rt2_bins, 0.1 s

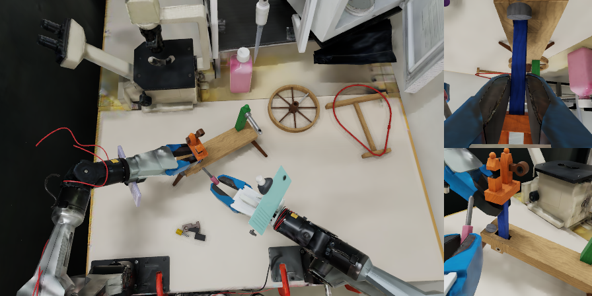R 218 -14 187, 61 76 -25, 78 -63 -1, 12. L 308 46 180, 30 -71 -64, 91 41 -4, 16. Camera 46 -24 984, 32 -1 -95, -7 -100 -1

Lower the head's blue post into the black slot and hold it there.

0 128 128 128 128 128 128 255 127 128 126 128 128 128 255
